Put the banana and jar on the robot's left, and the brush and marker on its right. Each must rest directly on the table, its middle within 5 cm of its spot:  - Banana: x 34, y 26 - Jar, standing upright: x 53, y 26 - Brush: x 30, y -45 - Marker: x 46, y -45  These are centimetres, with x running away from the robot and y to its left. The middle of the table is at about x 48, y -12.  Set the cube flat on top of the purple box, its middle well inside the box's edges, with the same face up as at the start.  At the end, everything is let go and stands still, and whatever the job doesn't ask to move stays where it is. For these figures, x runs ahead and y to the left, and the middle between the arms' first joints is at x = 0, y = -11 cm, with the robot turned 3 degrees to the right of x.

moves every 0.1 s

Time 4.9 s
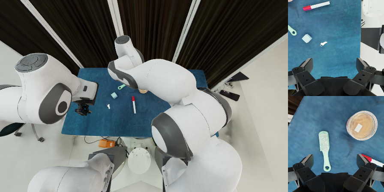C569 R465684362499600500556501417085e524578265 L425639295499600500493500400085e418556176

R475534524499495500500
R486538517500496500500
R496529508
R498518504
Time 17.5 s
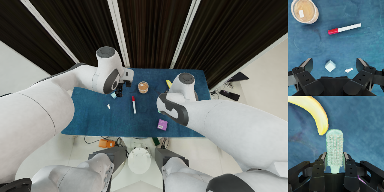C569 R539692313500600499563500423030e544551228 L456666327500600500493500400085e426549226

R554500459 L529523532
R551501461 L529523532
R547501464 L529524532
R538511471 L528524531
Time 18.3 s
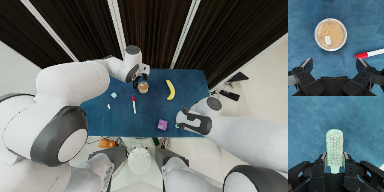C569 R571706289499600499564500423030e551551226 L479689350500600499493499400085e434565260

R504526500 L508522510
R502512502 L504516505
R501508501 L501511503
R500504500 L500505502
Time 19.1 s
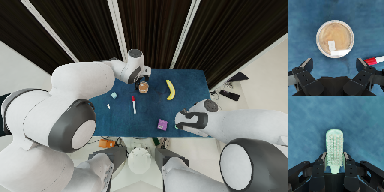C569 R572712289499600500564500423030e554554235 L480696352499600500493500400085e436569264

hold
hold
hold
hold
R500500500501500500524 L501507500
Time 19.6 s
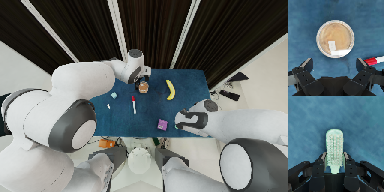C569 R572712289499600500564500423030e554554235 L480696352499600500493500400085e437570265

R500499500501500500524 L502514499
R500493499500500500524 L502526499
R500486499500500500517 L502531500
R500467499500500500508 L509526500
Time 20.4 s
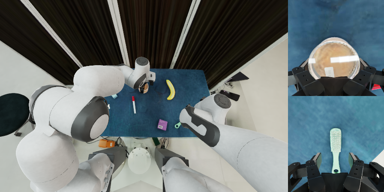C569 R572691289499600501564501423054e547548210 L490709351499600500493500400085e442577270

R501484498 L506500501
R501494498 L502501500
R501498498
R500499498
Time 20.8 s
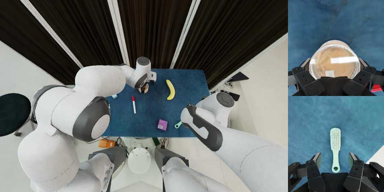C569 R572688289499600501564501423054e545548206 L491709351499600500493500400085e443577270

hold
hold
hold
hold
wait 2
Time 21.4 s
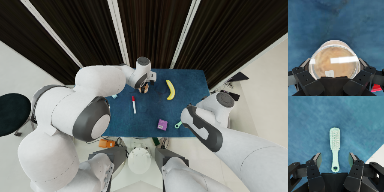C569 R572688289499600501564501423054e545548205 L490709351499600500493500400085e443577270

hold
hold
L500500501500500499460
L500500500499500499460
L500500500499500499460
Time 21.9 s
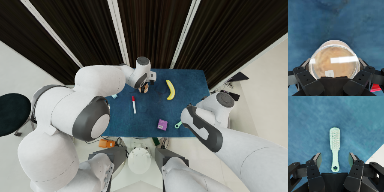C569 R572688289499600500564501423054e545548205 L490709352499600500493500400082e442577270

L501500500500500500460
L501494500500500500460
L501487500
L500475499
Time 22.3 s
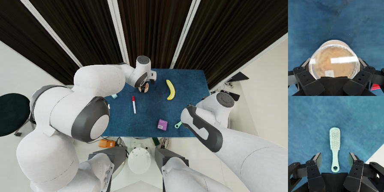C569 R572688289499600500564501423054e545548205 L491706352499600500493500400082e442576270

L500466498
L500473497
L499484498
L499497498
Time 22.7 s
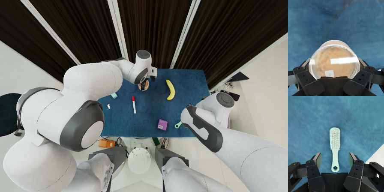C569 R572688289499600500564501423054e545548205 L490697352499600500493500400082e441572266

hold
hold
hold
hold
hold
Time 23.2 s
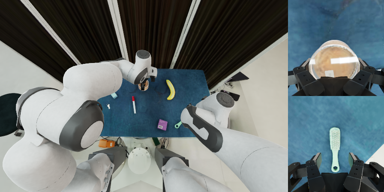C569 R572688289499600500564501423054e545548205 L490697352499600500493500400082e440572266

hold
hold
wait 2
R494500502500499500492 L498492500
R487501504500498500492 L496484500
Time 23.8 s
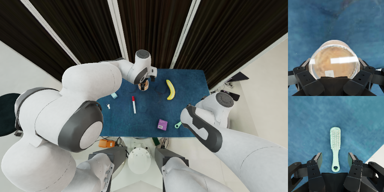C569 R571688289499600500564501424049e545548205 L490695352500600500493500400082e439570265

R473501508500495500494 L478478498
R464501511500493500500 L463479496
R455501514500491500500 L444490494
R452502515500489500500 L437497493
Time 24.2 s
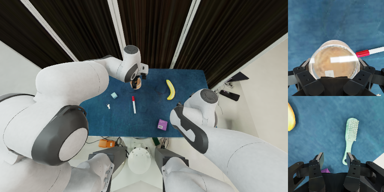C569 R555688293500600500574500432046e544548207 L473688350499600499493499400082e433564258

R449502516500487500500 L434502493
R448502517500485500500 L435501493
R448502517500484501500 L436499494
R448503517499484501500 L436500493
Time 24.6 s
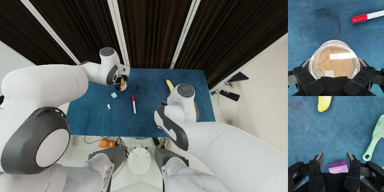C569 R533688299500600500587500451046e542548213 L444688347499600500493499400082e425559253

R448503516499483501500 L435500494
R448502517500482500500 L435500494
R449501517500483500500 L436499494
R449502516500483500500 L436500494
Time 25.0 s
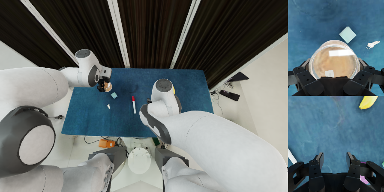C569 R511689306500600501597500476046e538550222 L416688345499600500493500400082e418557250

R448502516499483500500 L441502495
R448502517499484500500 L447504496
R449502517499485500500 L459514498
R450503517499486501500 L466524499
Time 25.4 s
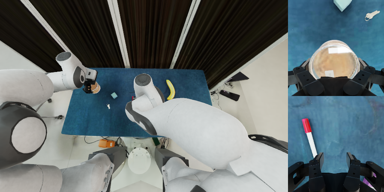C569 R489689312500600500600500500046e534553232 L395692342500600500493500400082e413558251

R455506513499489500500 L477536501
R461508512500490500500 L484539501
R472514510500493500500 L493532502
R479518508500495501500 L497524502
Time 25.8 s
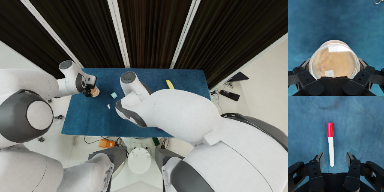C569 R475693316500600500599500513046e530558242 L389706342500600500493500400082e409564259

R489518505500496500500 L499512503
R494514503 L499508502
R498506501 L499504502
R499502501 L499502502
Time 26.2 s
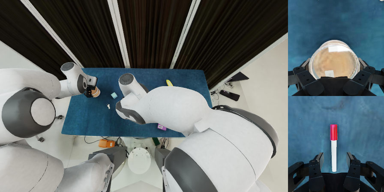C569 R473698317500600500599500516046e529560246 L389709342500600500493500400082e409566261

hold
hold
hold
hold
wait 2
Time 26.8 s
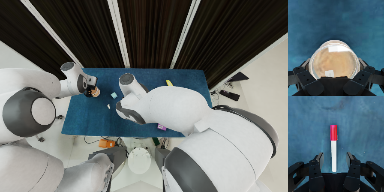C569 R473698317500600500599500516046e529560246 L389709342500600500493500400082e409566262

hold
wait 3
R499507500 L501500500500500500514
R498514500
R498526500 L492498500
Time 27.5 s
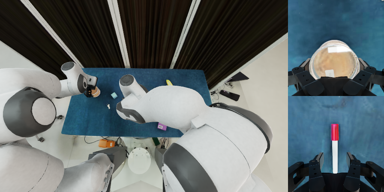C569 R472702316500600499599500516046e528562249 L389709342500600500493500400085e409566261

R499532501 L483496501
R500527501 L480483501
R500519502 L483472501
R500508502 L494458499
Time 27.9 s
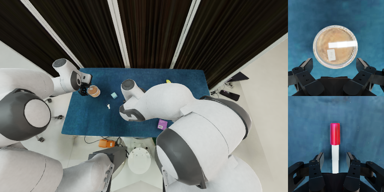C569 R472712316500600499599500516046e526567255 L382701343499600500493500400085e407564258

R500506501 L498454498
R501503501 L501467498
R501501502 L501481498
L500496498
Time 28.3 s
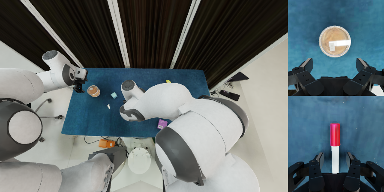C569 R472713316500600500599500516046e525568256 L382689343500600500493500400085e409559251

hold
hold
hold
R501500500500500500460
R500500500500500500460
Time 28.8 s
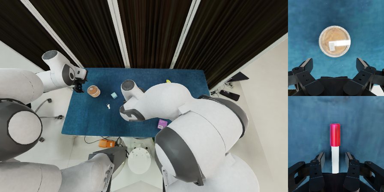C569 R472713317500600500599500516038e525568256 L382688343500600500493500400085e409558251

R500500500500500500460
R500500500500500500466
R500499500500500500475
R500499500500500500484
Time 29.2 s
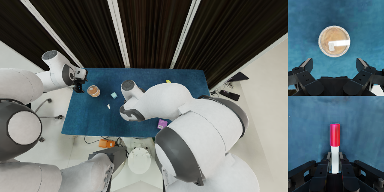C569 R472713317500600500599500516014e525568255 L382688343500600500493500400085e409558250

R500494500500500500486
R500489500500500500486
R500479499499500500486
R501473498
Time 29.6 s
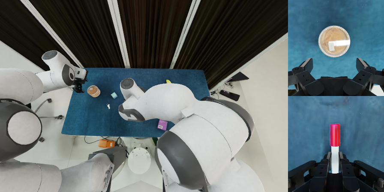C569 R472707317500600500599500516014e526566253 L382688343500600500493500400085e409558250

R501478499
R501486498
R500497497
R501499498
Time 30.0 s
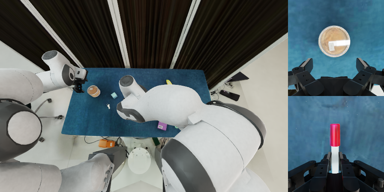C569 R472703317500600499599500516014e528563250 L382688343500600500493500400085e409558250

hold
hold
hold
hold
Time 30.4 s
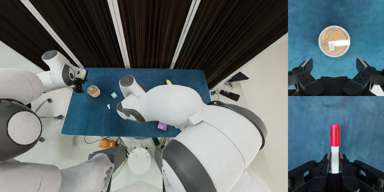C569 R472702317500600499599500516014e528562249 L382688343500600500493500400085e409558250

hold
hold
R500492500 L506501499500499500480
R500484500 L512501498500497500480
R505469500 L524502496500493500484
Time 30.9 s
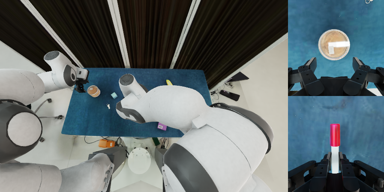C569 R472698317500600499599500516014e529561246 L385689342500600500497500400068e410558250

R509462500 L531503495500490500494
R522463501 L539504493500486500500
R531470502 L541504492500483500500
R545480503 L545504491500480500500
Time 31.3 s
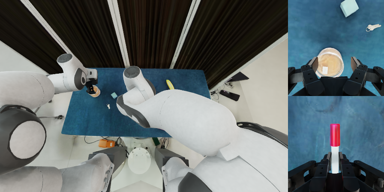C569 R480685318500600499599500516014e533555236 L399690340500600499516499401065e414557248

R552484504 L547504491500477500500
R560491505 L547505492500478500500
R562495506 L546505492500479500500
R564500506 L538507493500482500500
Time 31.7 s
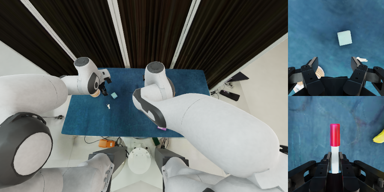C569 R505680320500600499599500516014e538551228 L419692336500600499547499412065e420555246

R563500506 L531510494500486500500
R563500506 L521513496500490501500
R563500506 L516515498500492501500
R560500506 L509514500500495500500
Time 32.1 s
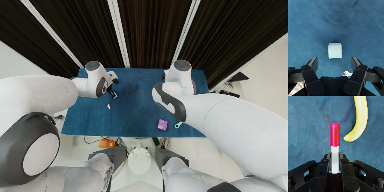C569 R535680323500600499599500516014e543550226 L431697333500600499562500421065e423557248

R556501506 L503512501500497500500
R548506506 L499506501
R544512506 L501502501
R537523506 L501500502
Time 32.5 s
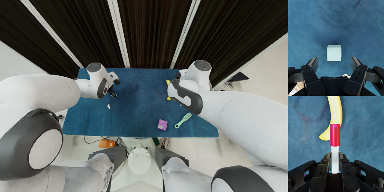C569 R556683324499600499599501515014e548552230 L431700333500600499564500423065e423558250

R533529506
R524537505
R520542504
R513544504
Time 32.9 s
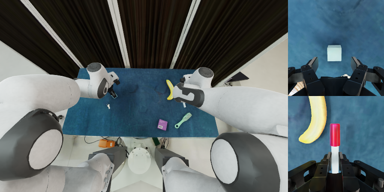C569 R565699325499600499599501516014e552556241 L431700334500600499564500423065e423558250

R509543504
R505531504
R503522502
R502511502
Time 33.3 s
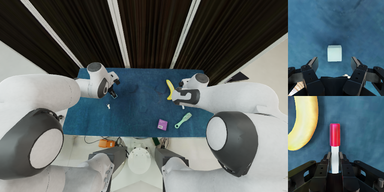C569 R567711325499600499599501516014e555562251 L431700334500600499564500423065e423558251

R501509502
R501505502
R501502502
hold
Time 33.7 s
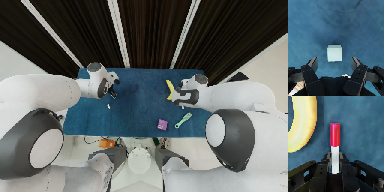C569 R567713326499600499599501516014e555563252 L431700334500600499564500423065e423558251

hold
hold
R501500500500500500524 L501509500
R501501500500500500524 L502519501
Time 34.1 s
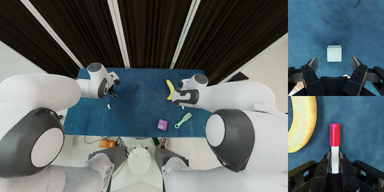C569 R567713326500600499599501516019e555563252 L431702333500600499564499423065e423559252

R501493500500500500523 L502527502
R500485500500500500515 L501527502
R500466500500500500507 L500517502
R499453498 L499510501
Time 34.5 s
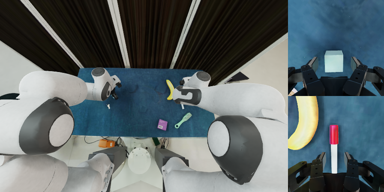C569 R567704326500600500599500516038e554559246 L431711334500600499564499423065e424563259

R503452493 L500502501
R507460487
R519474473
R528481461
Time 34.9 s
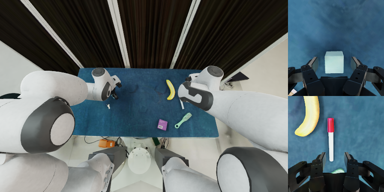C569 R573688319500600499599500515038e551552231 L432712334500600499564499423065e424563259

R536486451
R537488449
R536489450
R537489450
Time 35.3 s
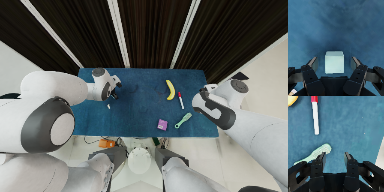C569 R589683299500600499599500515038e550549215 L432712334500600499564500423065e424563259

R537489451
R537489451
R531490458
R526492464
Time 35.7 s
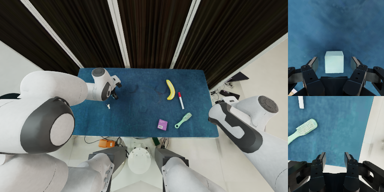C569 R604679280500600500599500515038e548548203 L432712334500600499564500423065e424563259

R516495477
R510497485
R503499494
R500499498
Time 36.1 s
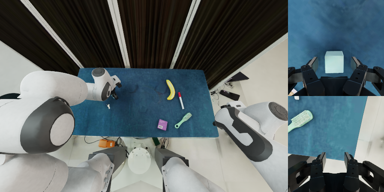C569 R607678275500600499599500515038e547548199 L432712334500600499564500423065e424563259

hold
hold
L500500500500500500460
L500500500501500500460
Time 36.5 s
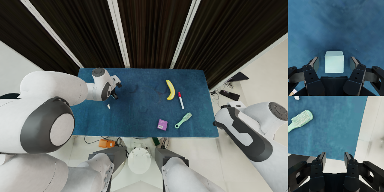C569 R607678275500600499599500516038e547548199 L431712334500600499564500423056e424563259

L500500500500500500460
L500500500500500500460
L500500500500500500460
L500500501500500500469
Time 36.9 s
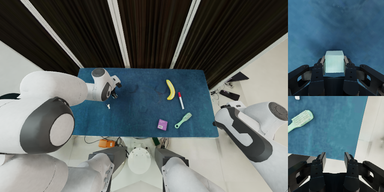C569 R607678275500600499599500516038e546548199 L431711334500600500564500423031e424563259

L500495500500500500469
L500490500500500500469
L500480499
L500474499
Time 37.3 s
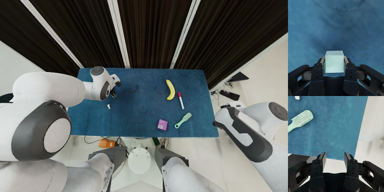C569 R607678275500600499599500516038e546548199 L431706334500600500564501423031e424561256

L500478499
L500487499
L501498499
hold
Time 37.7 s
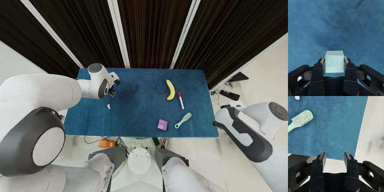C569 R607678275500600499599500516038e546548199 L431701334499600500564500423031e424558251

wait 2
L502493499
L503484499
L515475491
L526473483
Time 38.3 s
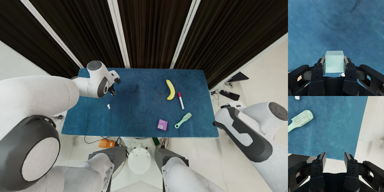C569 R607678275500600499599500516038e546548199 L435694332500600500564500423031e424555246

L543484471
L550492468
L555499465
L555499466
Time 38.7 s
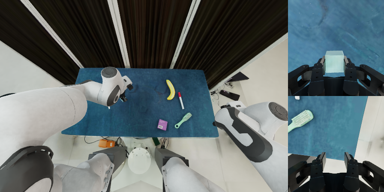C569 R607678275500600499599500516038e546548199 L457691319500600499563500423031e428552236

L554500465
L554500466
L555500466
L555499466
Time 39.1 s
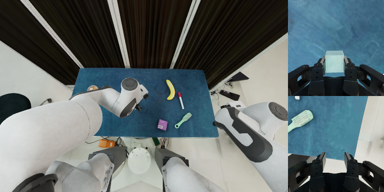C569 R607678275500600499599500516038e546548199 L480691304500600500563500423031e432551232

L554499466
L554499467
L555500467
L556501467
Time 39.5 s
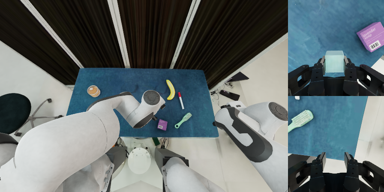C569 R607678275500600499599500516038e546548199 L504690289500600500563500423031e438552230

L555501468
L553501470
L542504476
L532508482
